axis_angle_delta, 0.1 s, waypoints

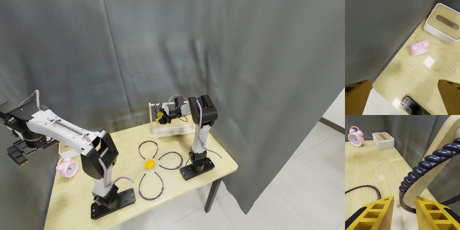R 358 -123 156, 44 84 -33, 90 -43 10, 28. L 169 428 309, 30 35 -89, 62 -78 -9, 94. Camera -389 90 787, 72 -31 -62, -40 -92 0

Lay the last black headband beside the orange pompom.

right position: -0.3 0.4 0.7; rotation: 0.74 -0.16 0.65 1.6; gripper: 2.8
left position: 0.0 0.0 -0.1; rotation: -0.75 -0.20 -0.63 0.2; gripper: 9.4
